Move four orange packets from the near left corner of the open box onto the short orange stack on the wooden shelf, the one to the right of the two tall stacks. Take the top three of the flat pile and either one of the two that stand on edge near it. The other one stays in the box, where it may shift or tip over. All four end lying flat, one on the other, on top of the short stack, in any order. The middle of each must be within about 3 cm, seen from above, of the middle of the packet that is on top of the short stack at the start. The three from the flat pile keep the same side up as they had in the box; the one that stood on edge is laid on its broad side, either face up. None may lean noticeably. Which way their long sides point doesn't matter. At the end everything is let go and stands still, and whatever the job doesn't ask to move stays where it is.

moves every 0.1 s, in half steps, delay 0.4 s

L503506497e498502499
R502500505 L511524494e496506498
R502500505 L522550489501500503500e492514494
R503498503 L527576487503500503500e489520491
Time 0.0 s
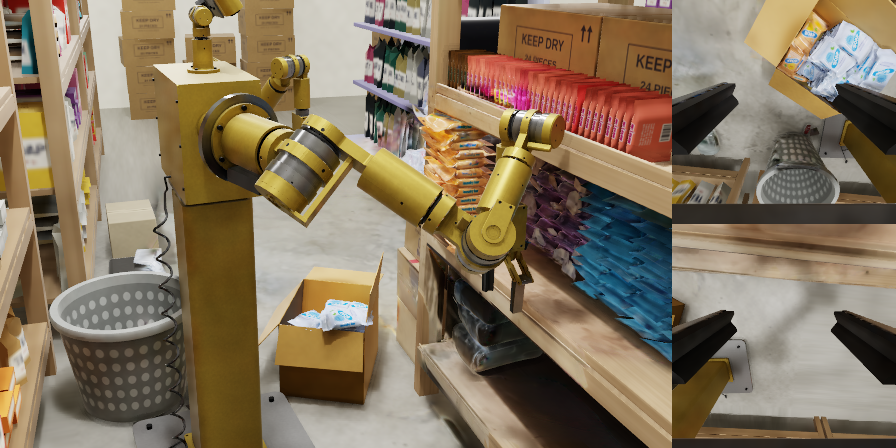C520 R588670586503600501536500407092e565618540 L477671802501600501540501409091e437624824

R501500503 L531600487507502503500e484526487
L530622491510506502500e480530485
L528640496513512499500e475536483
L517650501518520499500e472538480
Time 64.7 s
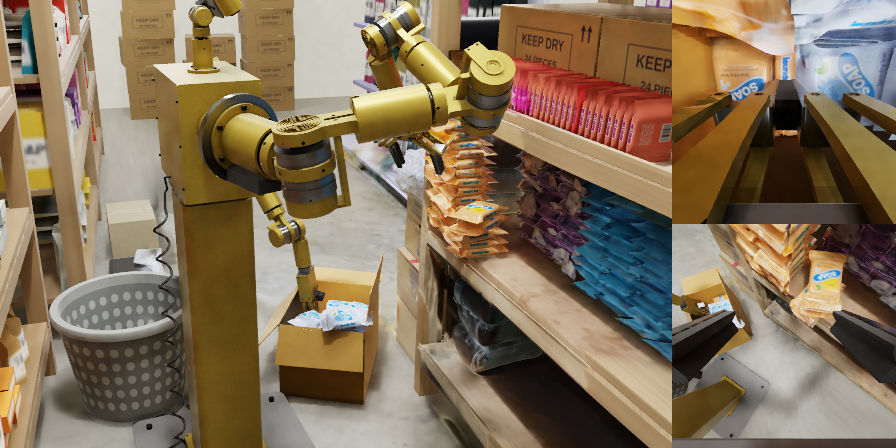C520 R553616654533582547582500443090e569563570 L486794786514599503482506402000e428650800

hold
hold
L500500496498502499500
L497502490
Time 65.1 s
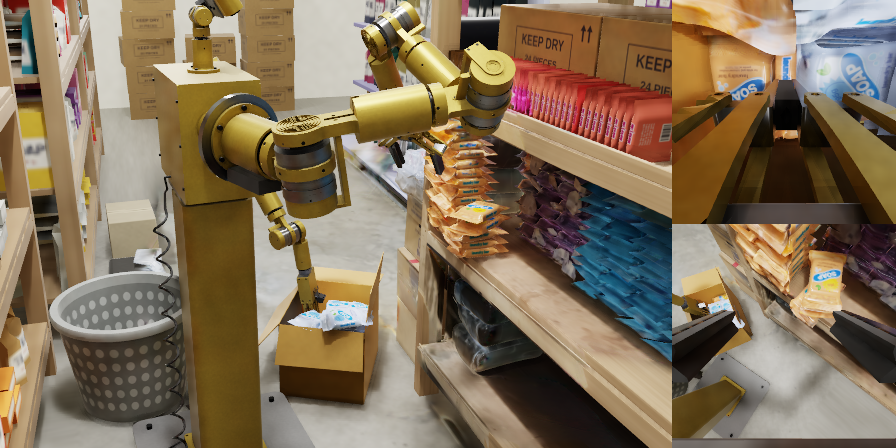C520 R553616654533582547582500443090e569563570 L486795786514599504482506402000e429651799

L498506495
L499512497
L503510499
L500504494
L499500493
L499502493
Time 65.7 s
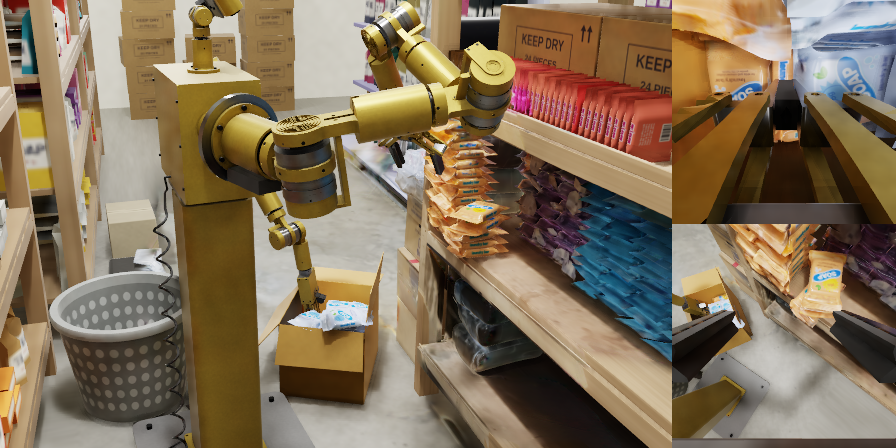C520 R553616654533582547582500443090e569563570 L487796785515599503481505402000e429651798

L499504493
L499502493
L499500493
L499502493
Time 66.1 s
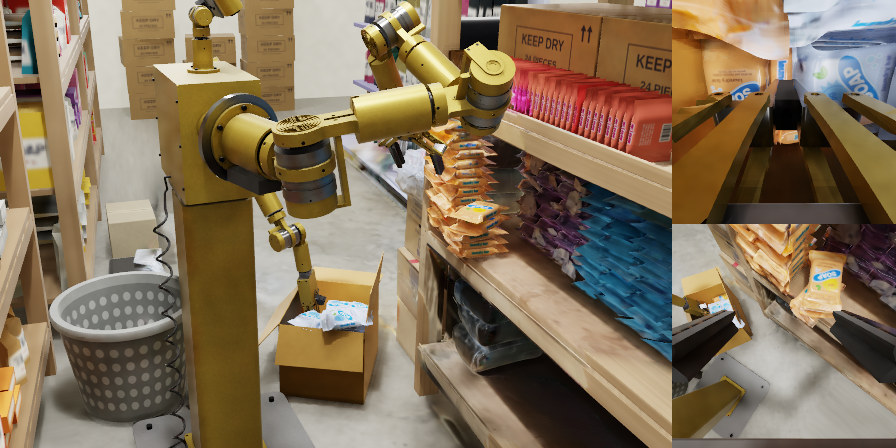C520 R553616654533582547582500443090e569563570 L486797784515599503481506402000e429652797

L500504496
L498502495
L498500495
L499500493
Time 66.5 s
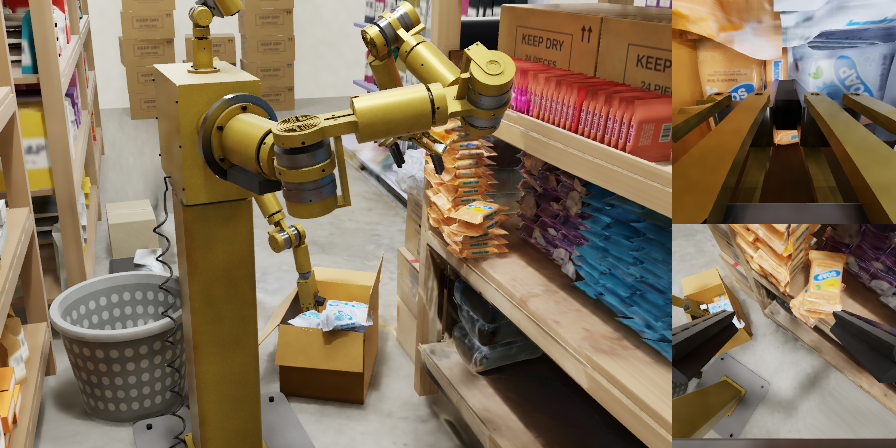C520 R553616654533582547582500443090e569563570 L486797783515599503481506402000e429652796

L498500495
L498500495
L498500495
L499502493
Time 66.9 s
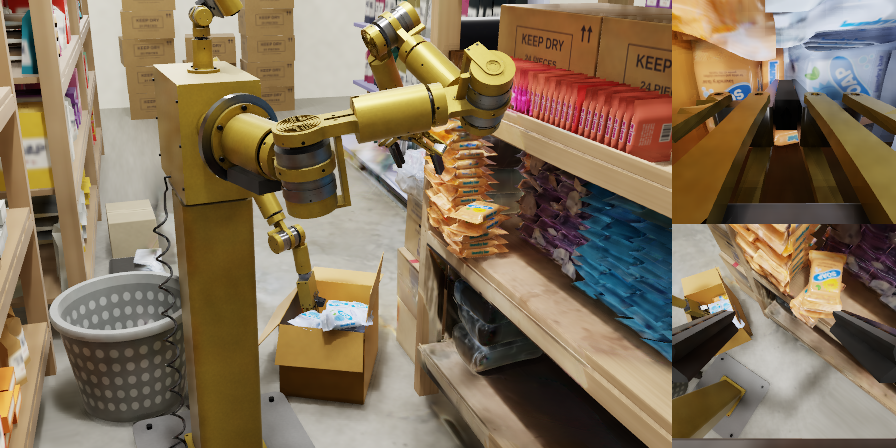C520 R553616654533582547582500443090e569563570 L486798782515599503481506402000e429652796

L498502495
hold
hold
hold
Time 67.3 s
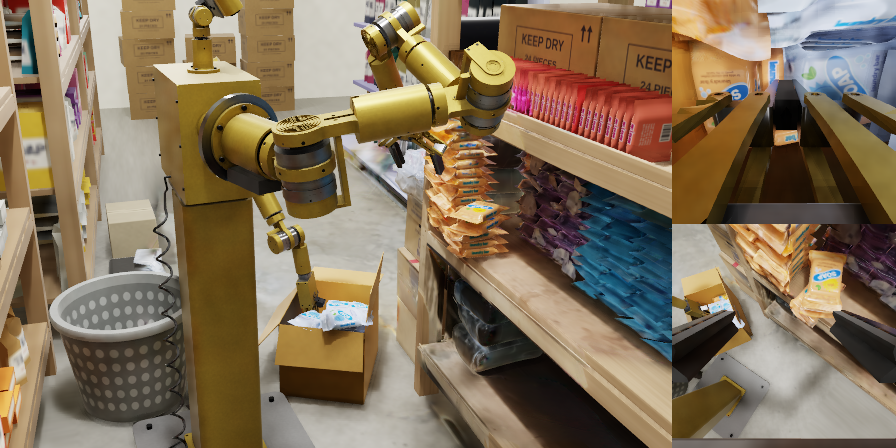C520 R553616654533582547582500443090e569563570 L486797781515599503480506402000e429653795

hold
L500500500
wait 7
L500498500
L499496502
L500496504500500500524
L502498505500500500524
L502500505500498500520
L502500505
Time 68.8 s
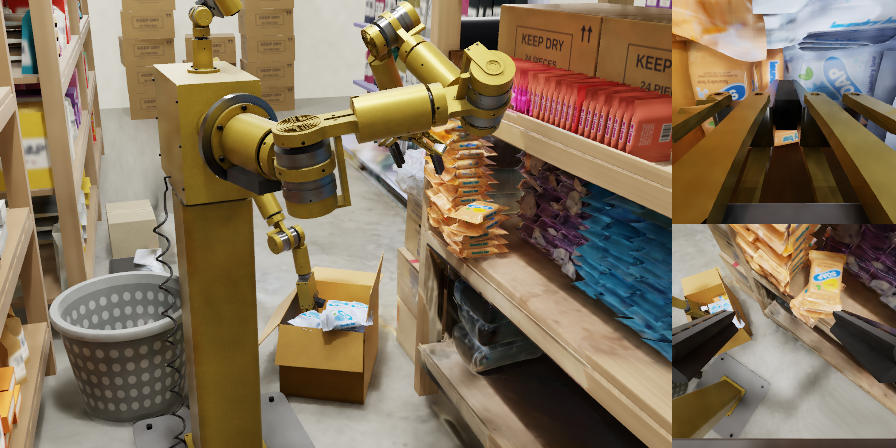C520 R553616654533582547582500443090e569563570 L486797781515599503481505402000e429653795

L500500504
L500500504
L500500504
L502500505
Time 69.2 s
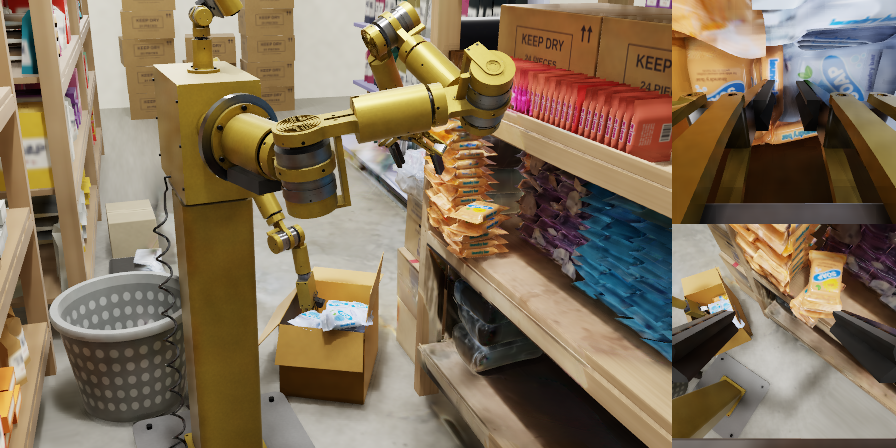C520 R553616654533582547582500443090e569563570 L486797781514599502481505402022e429653796

L500500504
L499502502500500500515
L501504503500500500515
L500504500500502500510
